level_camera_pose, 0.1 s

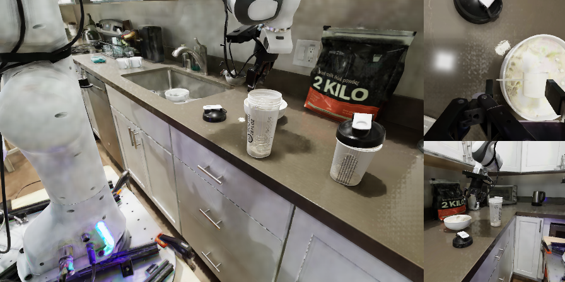R 148 230 757, -9 92 38, 62 -25 75, 62. Camera 387, 0 51 86, 100 1 0
R537557439491592538562475575062

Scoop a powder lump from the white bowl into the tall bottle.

R551567446490591540565475572062
